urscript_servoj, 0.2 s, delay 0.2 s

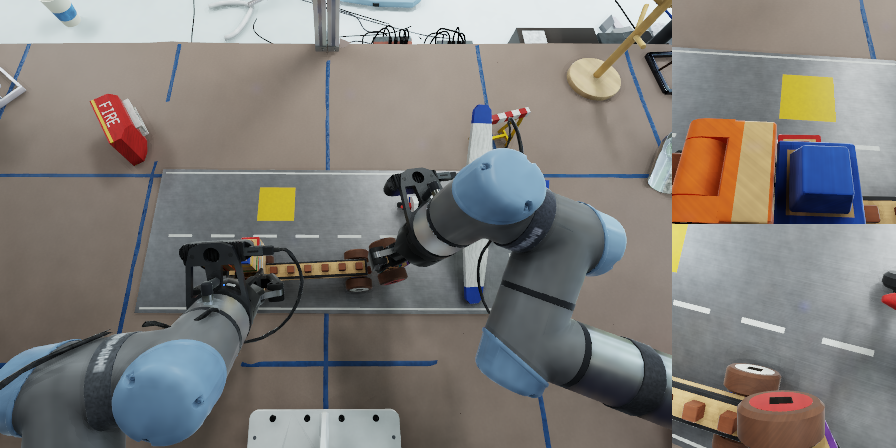R joints 30 -64 104 -77 115 59, 372 -124 87, -3 21 -98, 23 -95 -22, 48. L joints -11 -116 -116 -86 -67 -85, 345 124 114, 50 2 -87, 5 -100 1, 32. Camera 226 -18 691, 35 -1 -94, -1 -100 1
servoj([0.5196, -1.1191, 1.8201, -1.3479, 2.0006, 1.0338]) # right
rq_move(115) # right
servoj([-0.1837, -2.0295, -2.0247, -1.5014, -1.1665, -1.4887]) # left
rq_move(162) # left

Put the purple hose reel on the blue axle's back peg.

servoj([0.5100, -1.0906, 1.7997, -1.3482, 1.9969, 1.0346]) # right
rq_move(231) # right
rq_move(254) # left
